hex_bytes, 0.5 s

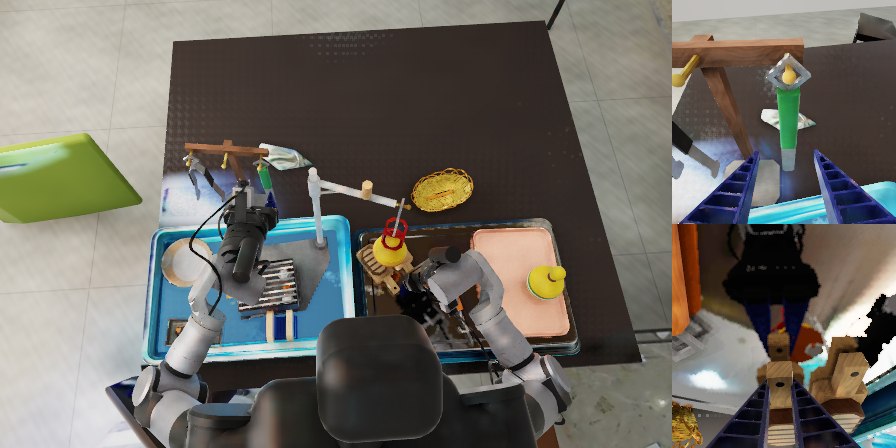R 189 1295 398, -17 95 26, -83 1 -56, 20. L -199 1109 541, 8 39 92, 100 -1 -9, 51. Camera 1356, -1 92 38, 100 1 0

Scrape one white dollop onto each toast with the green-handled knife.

80B80482A800800800FFF81880C884800800800830
